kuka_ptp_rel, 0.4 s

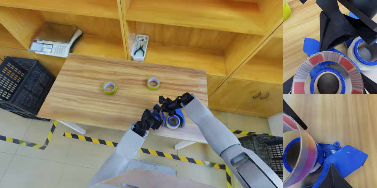R joints -21 -18 46 61 9 -8 62, 491 14 76, -15 65 -74, 99 4 -16, 0. L joints -18 6 -18 -95 -6 28 10, 436 36 114, 64 -36 -68, -47 -88 2, 77. Torso joints -73. Base. Head 11 63. Camera 147 72 951, 45 9 -89, 20 -98 0

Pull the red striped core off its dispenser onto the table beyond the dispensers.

R: PTP_REL {A1 5.77, A2 -3.61, A3 -4.24, A4 10.39, A5 -0.56, A6 -6.78, A7 -6.25}
R: GRIP(49.7)
L: PTP_REL {A1 3.89, A2 2.54, A3 -0.31, A4 1.99, A5 0.63, A6 1.07, A7 5.67}
L: GRIP(59.9)
SET_base({forward 0.0, left 0.0, turn_left 0.13})
